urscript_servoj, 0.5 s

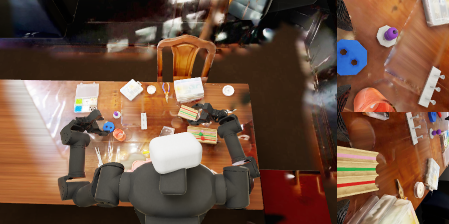R joints -13 -26 19 -81 1 10 58, 473 -108 35, 29 77 -57, 93 -36 0, 92. L joints 10 40 16 -96 -16 22 -77, 378 422 54, 27 -42 -87, -85 -53 0, 88. Camera -5 8 1345, 35 1 -94, 2 -100 -1
servoj([-0.2278, -0.4468, 0.3290, -1.4102, 0.0193, 0.1816, 1.0082]) # right
rq_move(0) # right
servoj([0.1780, 0.7055, 0.2751, -1.6716, -0.2763, 0.3857, -1.3391]) # left
rq_move(12) # left

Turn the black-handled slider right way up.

servoj([-0.2310, -0.4471, 0.3288, -1.4102, 0.0211, 0.1818, 1.0082]) # right
rq_move(110) # right
rq_move(11) # left
